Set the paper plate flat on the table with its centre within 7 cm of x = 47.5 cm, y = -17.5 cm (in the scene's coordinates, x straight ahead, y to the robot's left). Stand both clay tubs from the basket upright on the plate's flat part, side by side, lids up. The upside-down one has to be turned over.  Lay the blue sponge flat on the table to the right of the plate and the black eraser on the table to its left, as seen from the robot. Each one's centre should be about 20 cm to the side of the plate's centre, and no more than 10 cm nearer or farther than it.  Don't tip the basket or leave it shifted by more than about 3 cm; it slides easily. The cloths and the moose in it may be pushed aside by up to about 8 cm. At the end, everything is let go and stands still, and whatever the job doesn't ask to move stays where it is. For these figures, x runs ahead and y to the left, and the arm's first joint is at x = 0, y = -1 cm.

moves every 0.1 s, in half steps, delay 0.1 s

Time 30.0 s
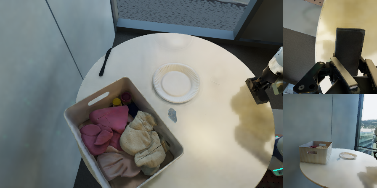C563 R633702357500600500402500482046e703611263

R485498489502496501490
R472498476502492501490
R439498449502484501490
R415500424502478501490
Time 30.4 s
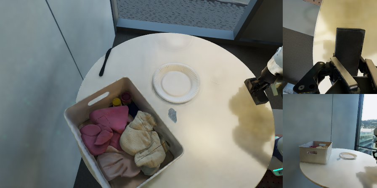C563 R630702355500600500402500479046e704611264

R393500403502474501490
R382502389502474501490
R377504385502474501490
R377506387502472501490
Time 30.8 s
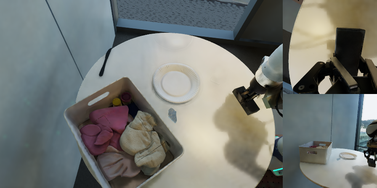C563 R614701341500600499407500464046e706610269

R373504392502472501490
R367504397500472500490
R364502400501474498490
R362504401501474498490
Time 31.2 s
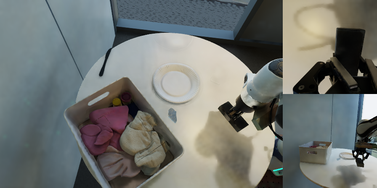C563 R595700323499600500414499449046e704605279

R359504402501474498490
R357506402501474498490
R367514411501476498490
R376522420499478497490
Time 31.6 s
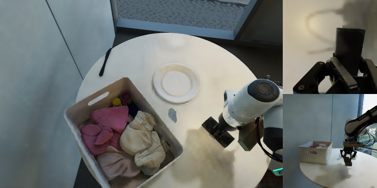C563 R576700306499600500424500435046e690597286

R411544449499488497490
R439562474
R466572495
R483570507
